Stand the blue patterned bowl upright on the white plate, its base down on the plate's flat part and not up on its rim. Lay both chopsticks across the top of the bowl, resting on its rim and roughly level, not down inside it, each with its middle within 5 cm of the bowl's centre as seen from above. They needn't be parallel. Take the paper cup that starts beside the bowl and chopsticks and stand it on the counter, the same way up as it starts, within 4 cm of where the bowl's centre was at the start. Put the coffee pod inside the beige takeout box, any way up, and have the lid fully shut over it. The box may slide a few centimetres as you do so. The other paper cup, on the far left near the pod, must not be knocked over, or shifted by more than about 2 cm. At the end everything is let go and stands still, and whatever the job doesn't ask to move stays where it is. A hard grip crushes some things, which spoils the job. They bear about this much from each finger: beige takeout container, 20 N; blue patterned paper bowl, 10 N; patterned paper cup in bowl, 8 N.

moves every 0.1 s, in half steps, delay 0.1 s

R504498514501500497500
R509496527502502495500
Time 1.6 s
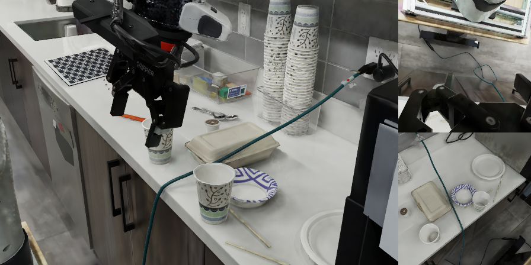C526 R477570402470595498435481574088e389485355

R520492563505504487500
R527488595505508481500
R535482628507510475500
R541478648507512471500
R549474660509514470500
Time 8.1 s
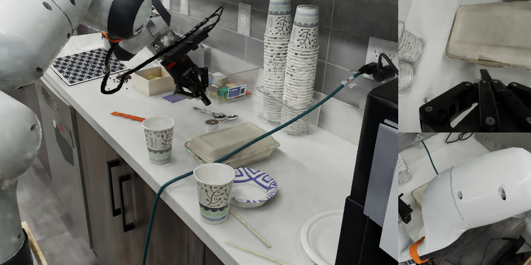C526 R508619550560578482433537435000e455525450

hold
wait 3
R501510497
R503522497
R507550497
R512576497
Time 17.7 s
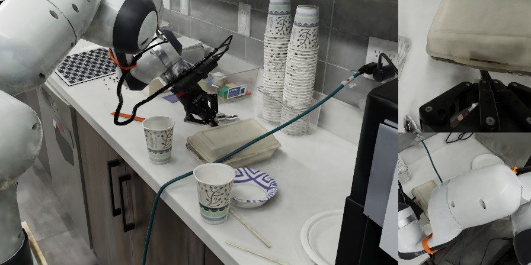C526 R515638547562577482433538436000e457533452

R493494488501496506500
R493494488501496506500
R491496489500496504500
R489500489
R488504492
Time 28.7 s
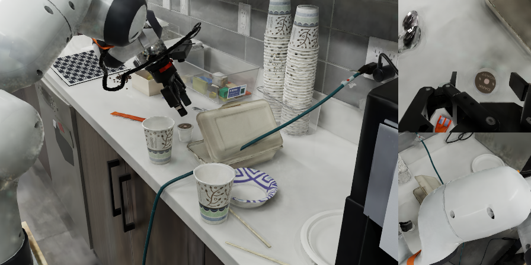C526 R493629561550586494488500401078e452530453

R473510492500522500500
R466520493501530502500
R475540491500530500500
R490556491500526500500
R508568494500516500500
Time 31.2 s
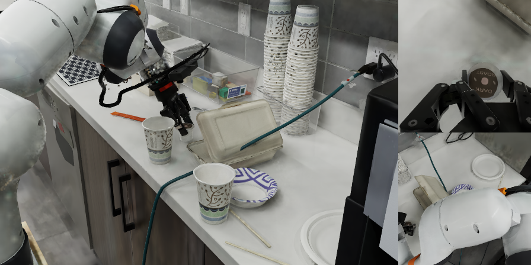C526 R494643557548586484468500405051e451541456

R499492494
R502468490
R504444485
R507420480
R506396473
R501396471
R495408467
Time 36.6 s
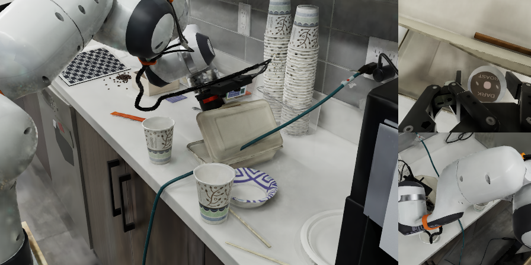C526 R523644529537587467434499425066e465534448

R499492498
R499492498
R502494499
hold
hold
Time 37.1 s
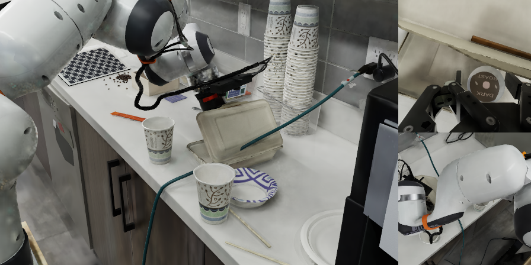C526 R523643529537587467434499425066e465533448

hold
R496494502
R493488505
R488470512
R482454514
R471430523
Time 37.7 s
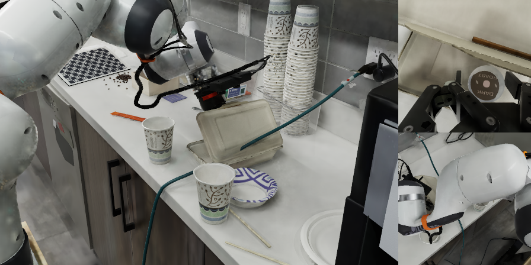C526 R523641530538587468434500425066e464532448

R461412530
R450396541498504501500
R443388550502508504500
R448382552510518502500
R458380548520528500500
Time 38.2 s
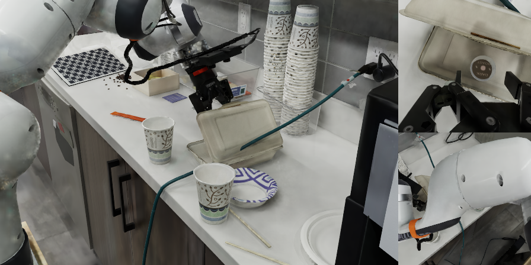C526 R517624537541586469434504425066e459526448

R473394533526538500460
R484406520528542499460
R490432507522536501460
R491454499518528501460
R491480495509518505460
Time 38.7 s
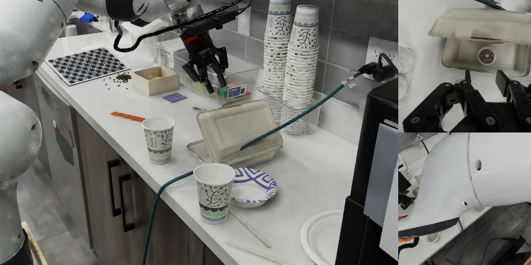C526 R515604543540588476422519441037e456519447

R490496491505512507468
R489506494501506508478
R489508494501504508488
R490506496501504508500
R490504498501502508500
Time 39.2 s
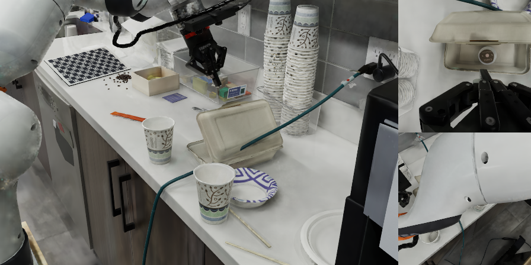C526 R515602543540589476419522446000e456517446

R493502499501502506500
R494500501
R496500500
R496500500
hold
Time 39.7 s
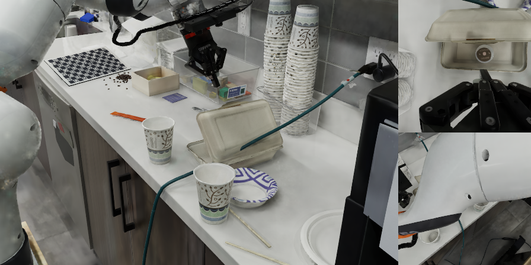C526 R514603543537590476418520447000e456517446

hold
hold
hold
R507500491503504501500
R511500485508508503500
R526500463518520507500
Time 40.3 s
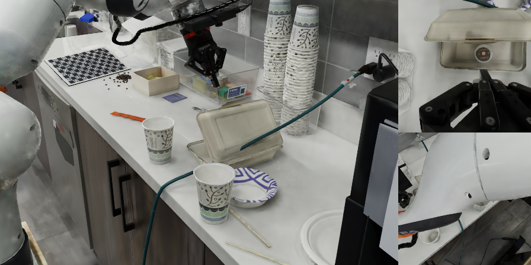C526 R514603542536590476417519448000e457516445

R538500447531530511500
R553498421543544514500
R562498400550554516500
R561498387553558517500
R552500382550556516500
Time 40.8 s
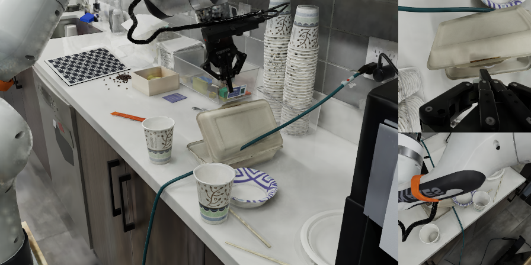C526 R524603533523597490406519472000e463506433

R539512392540548513500
R528522403533538510500
R510536437521526504500
R497546468513516501500
R477548512508510499500
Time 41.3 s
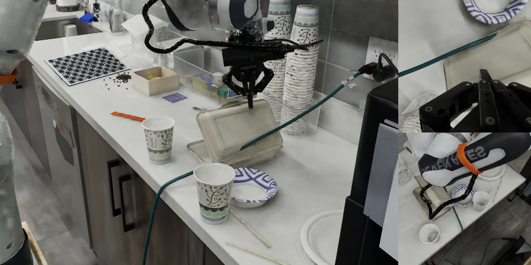C526 R534607515514599506401514500000e467495418

R466548543506506499500
R464550568506504498500
R466556580
R474564583502502495500
R488572583502502495500
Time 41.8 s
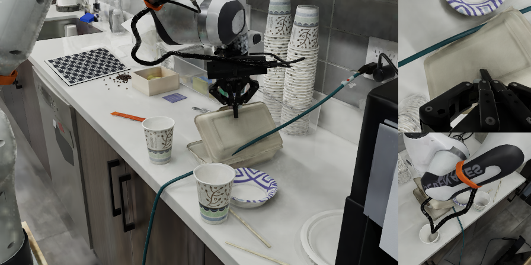C526 R524615520512599508401512502000e467497421

R500574576501504493500
R507574569503504492500
R515566556503502492500
R518556547503502492500
R522540536501502493500
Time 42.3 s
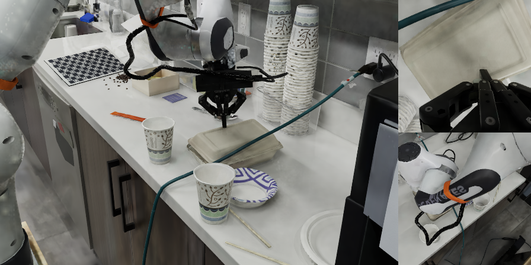C526 R518627529511599508401511502000e468505429

R524528531501502491500
R524516527501502491500
R524512525502502490500
R522510521501502491500
R523510518501502491500
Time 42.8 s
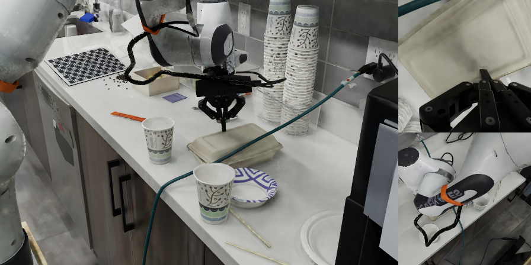C526 R518630531511599509401511502000e469508431

R523510518501502491500
R522512517501502493500
R518512516502502495500
R512510512
R508504508
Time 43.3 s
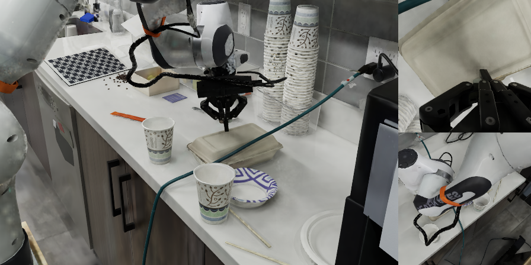C526 R521631533514599509401513503000e469509432

R503500503
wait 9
R498490496
R499480494
R503454488
R508428479500502500500
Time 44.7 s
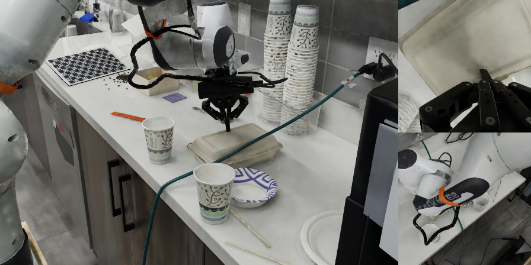C526 R522631534515598509401514503000e469510433

R511412459502512506500
R508408438501520513500
R502426408506536524528
R497446390509550531528
R494466374511562537525
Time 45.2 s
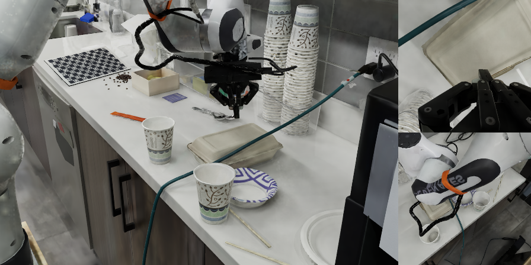C526 R528619529512598512402510517008e468503426

R494476368515568539515
R491480371516570539505
R491478376518572538500
R489478378518572536500
R490476380518572536500
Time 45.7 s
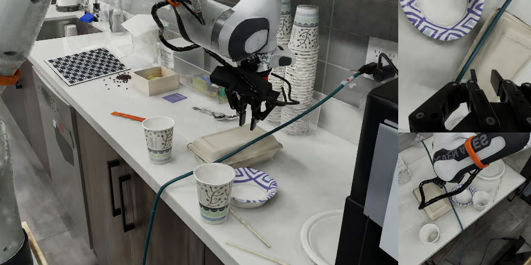C526 R532616507496598520419485557028e470494413

R490476380518572536500
R493478381519572535500
R495490381520560533500
R497504380521548530500
R500530378526526526500
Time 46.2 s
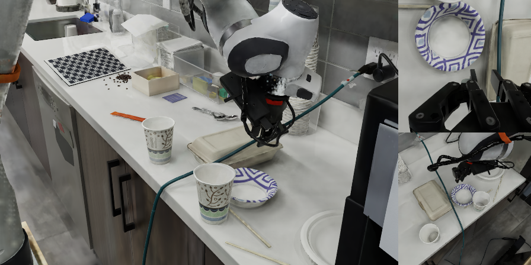C526 R536616485487592536458462582028e469489401

R505550378530510520500
R505560389531498517500
R505566404533490516500
R503550440529490512500
R502534469525490509500
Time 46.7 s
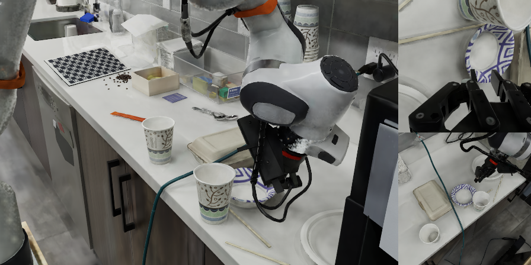C526 R539627459480585549469447579028e475490391

R501510502519492505500
R502492519515494504500
R500482526512496502500
R500478526512498502500
R499480522510498502500
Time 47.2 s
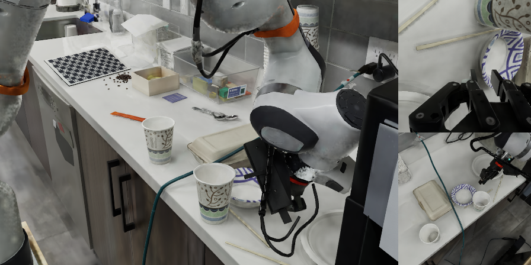C526 R539632455477581553469442575028e480494387

R499482518510498502500
R498486512507498501500
R501490506
R499496503
hold
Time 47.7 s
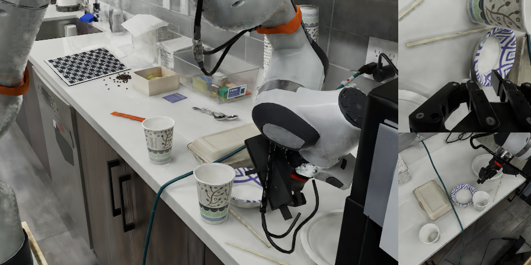C526 R539630457476579556469439573028e480494387

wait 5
R499506503
R496512506
R493530518
R491544530
R492558538
R495566544
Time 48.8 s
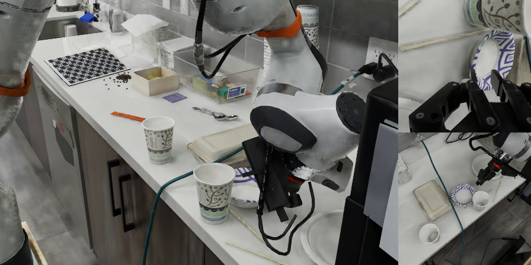C526 R537633460474578557469438572028e481496387

R498564542
R501558539
R504550531
R505544526
R506540524
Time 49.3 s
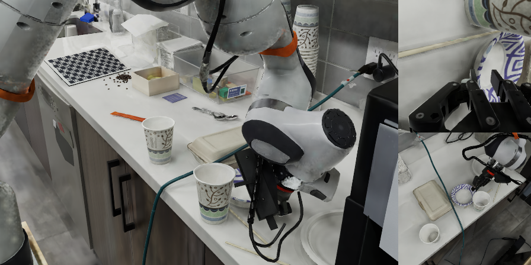C526 R534642466473578556469438572028e487501390

R507536521
R507530517
R508524514
R508518509
R509514507
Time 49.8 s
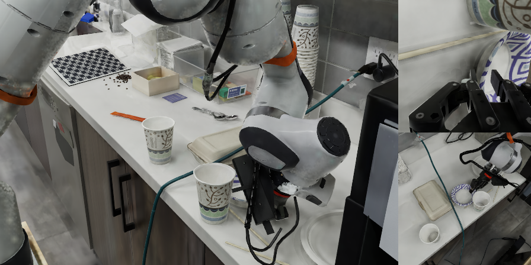C526 R534646469473578557469437572028e489505391

R509512505498502494485
R509510505498502494485
R506508504498500496489
R503506503
R503504501
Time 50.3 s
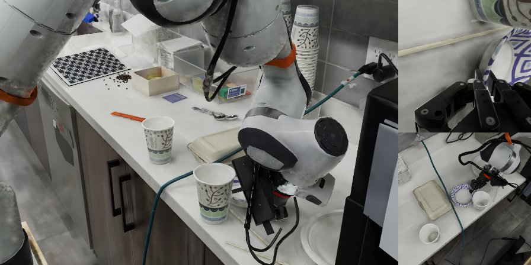C526 R535647470475579557469438572013e489506391

R501504497
R502502495
R500500496
R500500496
hold
hold
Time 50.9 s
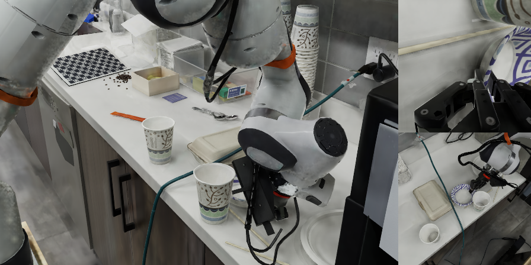C526 R535648470475579556468439572013e490506392

R501498497
R503498497503500503500
R505496496509500505500
R505496496517500508500
R504494498524500511500
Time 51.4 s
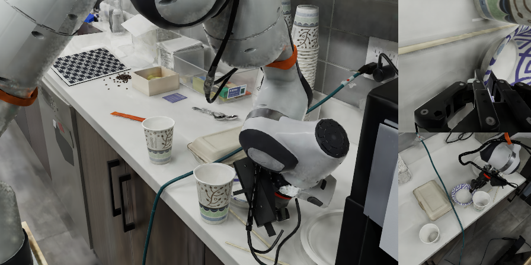C526 R536648469475578557469438572013e490507391

R503494501530500515500
R501492506535500516500
R499490513538500517500
R500488515538500517500
R501486517535502516500
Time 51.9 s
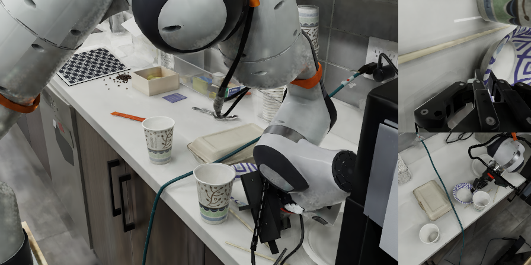C526 R536648468470566568473425561013e494511385

R501486517529502512500
R501486517521502508500
R500486515515500504500
R498488516510500504500
R499484513508500503500
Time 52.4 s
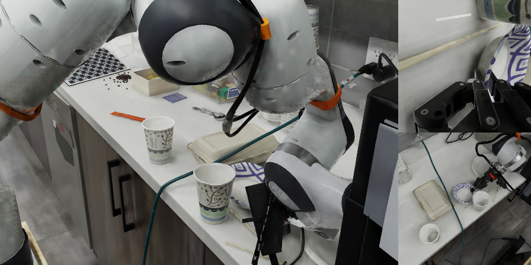C526 R536648468467556576478417551013e497516380

R502482510506500504500
R509476505
R515470500501500502500
R521456498496500500500
R524444494491500499500
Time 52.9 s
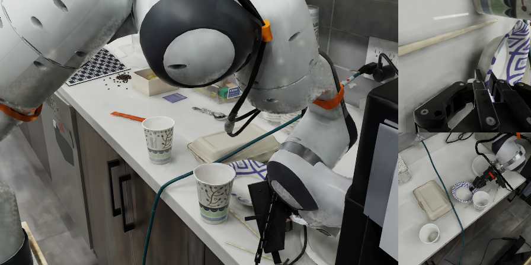C526 R538646470467555577477416550013e497516380

R520436491487500499500
R517432488484498498500
R506442489485498500500
R497454488485496500500
R488472488488496503500
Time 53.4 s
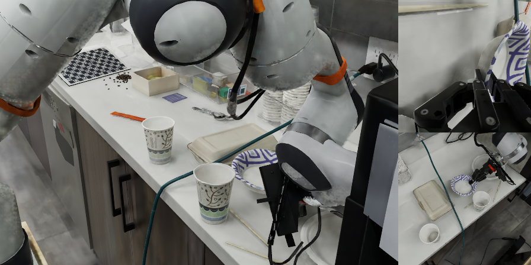C526 R544637470471558576475419553013e494511381

R481484486489496505500
R478492483491496504500
R478494483491496504500
R480494483491496504500
R480494483491496504500
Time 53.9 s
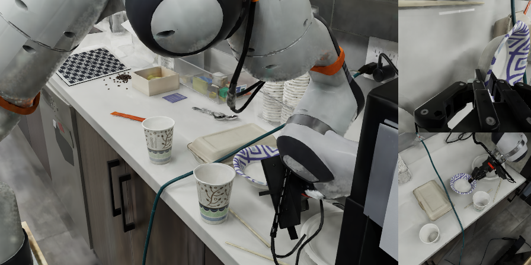C526 R545635471470560575475420554013e493509381

R483492486493498503500
R487492490
R493494494
R497498497
hold
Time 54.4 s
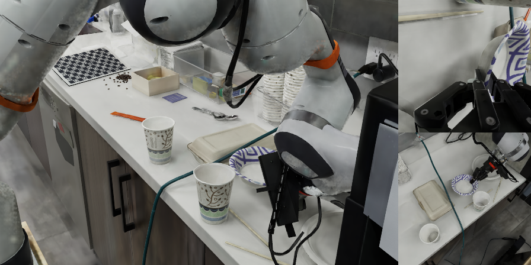C526 R542634469469562572475421557013e492507382

hold
R501504502
R503502501
R503502503
R503502503
R503502503
R503502503
R503502503
R506502498500506500500
R508502494500514500500
R514502483500532500500
R519502472497550499500
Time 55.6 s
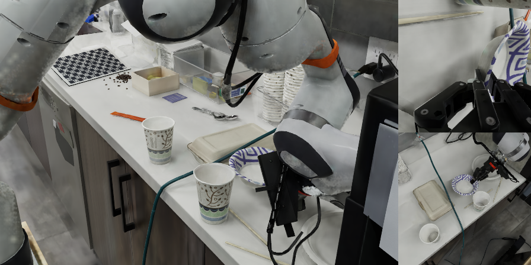C526 R543634468470562573477422558013e491506382

R524500455495564498500
R525494441492574497500
R533490429490576496500
R537488419488576497500
R545490407488578498500
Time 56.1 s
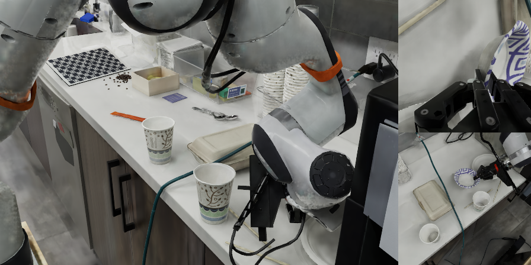C526 R551636461503563577505422563013e488503378

R553490399487578501500
R555494390488578503500
R555498385487576505500
R554508381485572506500
R554516381484568509500
